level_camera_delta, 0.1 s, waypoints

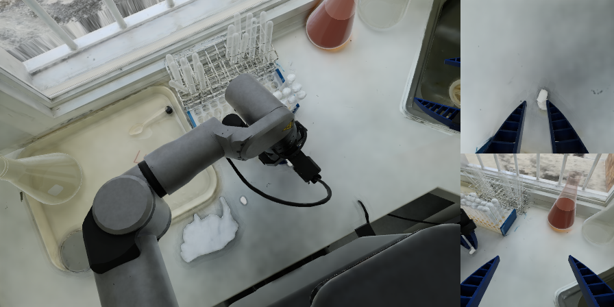R 401 516 237, -62 57 54, 66 0 75, 102. L 150 717 131, 36 92 -13, -72 19 -67, 28. Camera 751, 0 98 19, 100 0 0

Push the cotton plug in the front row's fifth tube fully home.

L496508500499499501499
